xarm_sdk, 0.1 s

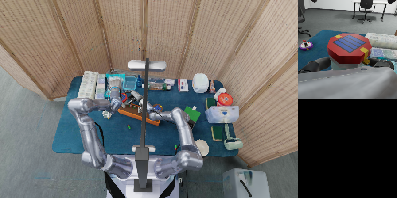R 502 155 177, -21 94 -26, 98 22 2, 69, tips -15 87 132, -22 147 134, -28 82 85, -45 82 78, -63 85 72. L 499 177 284, 6 -26 -96, 98 20 1, 92, tips -1 71 141, 10 154 148, 16 84 79, 34 89 74, 51 88 66. Camera -188 -7 1331, 52 -1 -85, 2 -100 3
right.set_servo_cartesian([502.3, 154.5, 176.9, 175.0, -75.0, 107.6])
right.set_gripper_position(556)
right.move_thumb(-15.3, 86.7, 132.0)
right.move_index(-22.5, 146.9, 134.4)
right.move_middle(-28.2, 81.6, 85.4)
right.move_ring(-45.0, 82.3, 77.6)
right.move_little(-63.1, 85.0, 72.5)
left.set_servo_cartesian([498.8, 177.4, 283.7, 179.7, 15.7, 101.7])
left.set_gripper_position(757)
left.move_thumb(-0.6, 71.0, 140.9)
left.move_index(10.1, 154.0, 147.8)
left.move_middle(16.2, 84.1, 79.1)
left.move_ring(34.1, 89.4, 73.5)
left.move_little(51.4, 87.6, 66.4)

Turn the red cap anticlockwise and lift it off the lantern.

right.set_servo_cartesian([502.4, 154.5, 176.9, 175.0, -75.0, 107.5])
right.set_gripper_position(187)
right.move_thumb(-15.4, 86.5, 132.2)
right.move_index(-22.5, 146.6, 134.5)
right.move_middle(-28.2, 81.6, 85.3)
left.set_servo_cartesian([497.2, 177.8, 265.5, 179.6, 15.3, 102.1])
left.set_gripper_position(800)
left.move_thumb(-0.7, 71.6, 140.6)
left.move_index(10.3, 153.4, 148.0)
